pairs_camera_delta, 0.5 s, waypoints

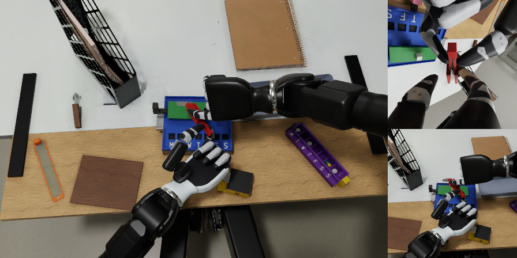R 7 -41 786, -65 0 76, -76 11 -64, 38, tips 9 42 211, 14 94 203, -3 54 137, -25 64 135, -47 75 135. L 24 -7 770, 9 -99 -9, 74 1 67, 7, tips 9 64 194, 17 125 183, 25 88 133, 47 95 126, 69 106 120. Camera 891, 0 -42 -91

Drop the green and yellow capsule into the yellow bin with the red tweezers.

R: position x=-9 y=+1 z=+11 rotation rx=+0.6 ry=-0.3 rz=-1.0 grip=-4 | L: rotation rx=-0.2 ry=+0.1 rz=-0.1 grip=-7 thumb thumb_x=+0 thumb_y=-1 thumb_z=+0 index index_x=+0 index_y=+0 index_z=+0
